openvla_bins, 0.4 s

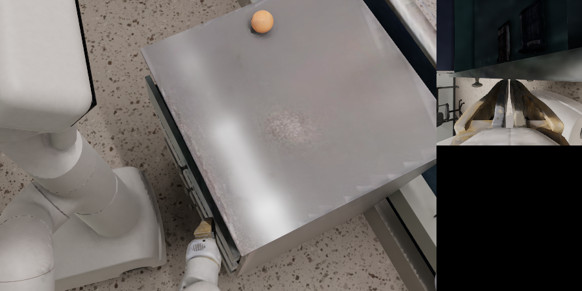R -23 201 1163, 10 -57 81, 26 81 53, 0. Camera 1003, 0 -35 -94

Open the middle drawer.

108 140 163 133 130 130 30
